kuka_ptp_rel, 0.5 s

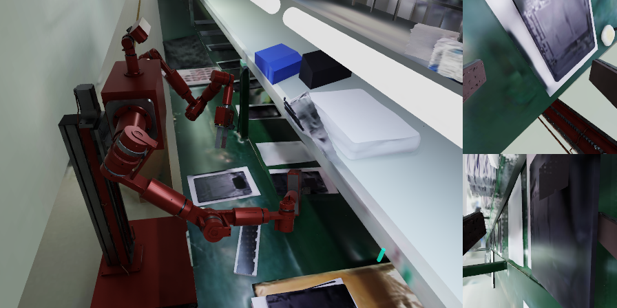R joints 143 -80 -112 -32 90 58 -5, 613 -129 56, 45 80 -40, -3 -44 -90, 94. L joints -122 -91 132 -113 -57 112 -50, 308 109 125, -22 -49 -85, -35 -77 53, 94. Camera 184 -1124 925, 12 82 -56, 99 -14 0

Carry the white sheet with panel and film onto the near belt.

R: PTP_REL {A1 -0.70, A2 3.00, A3 0.41, A4 -3.07, A5 0.35, A6 2.27, A7 1.55}
R: GRIP(93.9)
